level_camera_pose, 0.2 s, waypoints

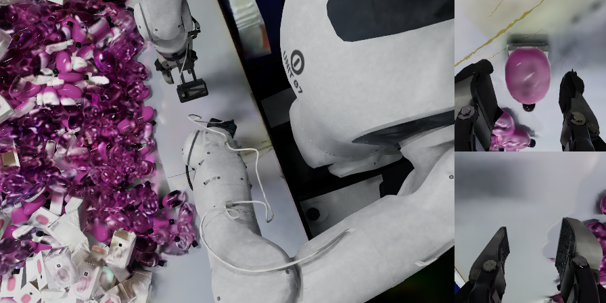R -125 864 428, 0 100 -1, -95 0 -32, 46. L -31 921 163, 0 100 0, 96 0 -29, 56. Camera 952, 0 97 24, 100 0 0
R469716357500600499405500468046 L492730291500600500596500471056

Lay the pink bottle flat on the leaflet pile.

R469716357500600499405500468047 L492730291499600500596500471060
